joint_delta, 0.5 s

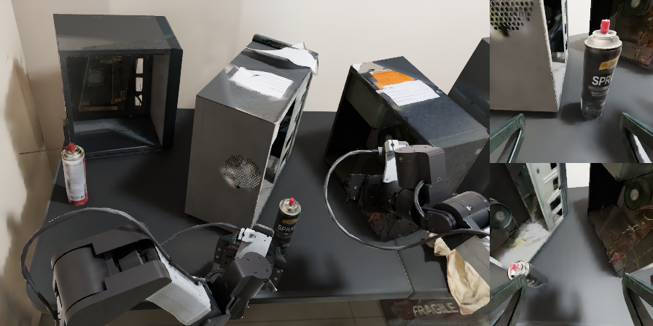R joints 22 54 64 -49 18 14, 276 -256 292, 81 -1 -58, -1 -100 0, 98. L joints -69 100 38 42 -41 -14, 256 -44 121, 87 -42 -25, -43 -90 0, 96. Camera -258 158 862, 71 -19 -68, -12 -98 15

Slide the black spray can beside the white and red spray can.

L464541556471470493501
